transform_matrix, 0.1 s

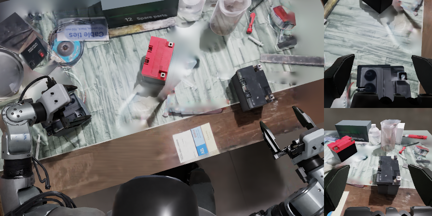R 244 -263 192, 86 44 -25, 44 -90 -7, 82. L 274 227 105, 36 -66 -66, -86 -50 3, 81. Camera 141 8 861, 17 0 -99, 4 -100 0
right matrix: 0.260 0.435 0.862 0.244 0.049 -0.898 0.438 -0.263 0.964 -0.071 -0.254 0.192; gripper: 0.082
left matrix: 0.351 -0.865 0.360 0.274 -0.558 -0.501 -0.661 0.227 0.752 0.031 -0.658 0.105; gripper: 0.081

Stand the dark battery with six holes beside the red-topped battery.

right matrix: 0.259 0.436 0.862 0.244 0.050 -0.897 0.439 -0.262 0.965 -0.071 -0.254 0.192
left matrix: 0.385 -0.841 0.381 0.235 -0.563 -0.541 -0.625 0.284 0.731 0.026 -0.682 0.111; gripper: 0.082
